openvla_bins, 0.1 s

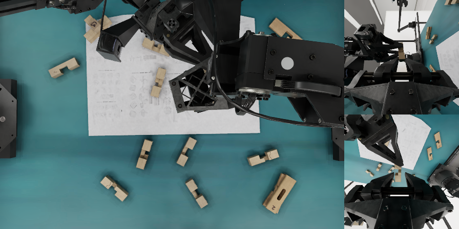R 75 -43 457, 0 0 100, 96 -27 0, 35. L 60 -86 466, 70 72 -3, 1 3 100, 19. Camera 698, 0 -2 -100

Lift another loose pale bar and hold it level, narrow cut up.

127 135 122 126 125 118 142 128 128 128 128 128 128 0
